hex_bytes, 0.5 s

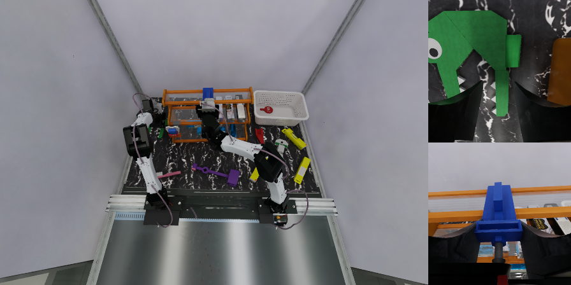R -38 673 599, -1 -10 100, 100 0 1, 58. L -375 945 663, 3 86 51, 100 0 -6, 52. Camera 975, -1 87 49, 100 1 0

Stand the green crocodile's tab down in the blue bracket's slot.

7FF801800800800800CB67FB80181580080080061D
